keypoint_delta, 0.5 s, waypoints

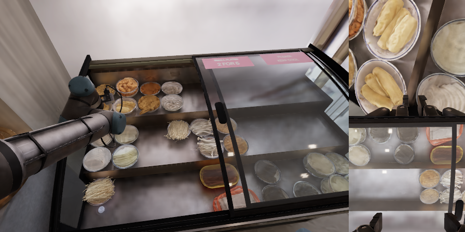R 492 307 298, -4 88 47, -99 1 -10, 87. L -380 633 592, -19 90 40, 35 44 -83, 17. Camera 923, 0 74 68, 100 0 0

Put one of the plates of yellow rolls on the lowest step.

R500500500504500500496500500 L496509512501502499493497504
